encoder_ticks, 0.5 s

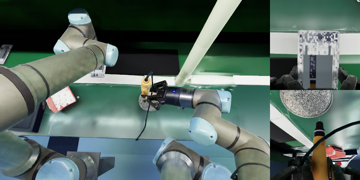R joints 61 -118 153 -110 -31 -107, 333 -31 191, 30 81 -50, -94 34 0, 31. L joints 72 -75 112 -127 -91 -17, 538 226 111, 0 0 -100, 0 100 0, 79. Camera 77 2 783, 41 2 -91, 3 -100 -1
2738,704,3793,794,1694,830,31,2871,1194,3321,600,1017,1856,79

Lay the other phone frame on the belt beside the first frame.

2738,704,3793,794,1694,830,0,3000,1438,3140,537,1016,1985,39
